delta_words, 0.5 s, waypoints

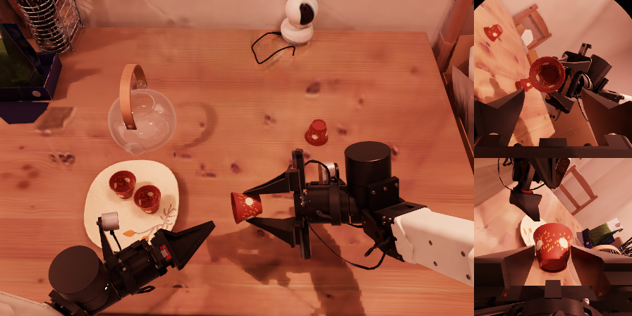R 19 606 334, -97 24 11, -10 -74 67, 43. L -56 604 294, 84 -1 54, 23 -89 -38, 62. Camera 769, -1 82 58, 100 1 0

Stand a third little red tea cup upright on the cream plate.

R left 8 up 10 near 13 tipnear 2 cw 1 tipleft 5 close 13 L right 9 up 7 away 5 tipaway 1 tipright 1 close 1
